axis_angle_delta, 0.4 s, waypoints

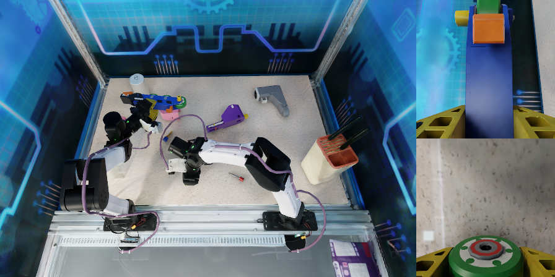R 182 86 34, -2 24 -97, 100 5 -1, 49. L 397 211 227, 78 -63 -2, -4 -1 -100, 33. Camera -164 -8 951, 49 1 -87, 0 -100 -2

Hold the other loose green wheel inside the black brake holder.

right position: 0.1 0.2 2.2; rotation: 0.89 -0.46 0.00 1.4; gripper: 3.7
left position: 0.0 0.0 0.0; rotation: -0.74 -0.47 -0.48 0.1; gripper: 1.9
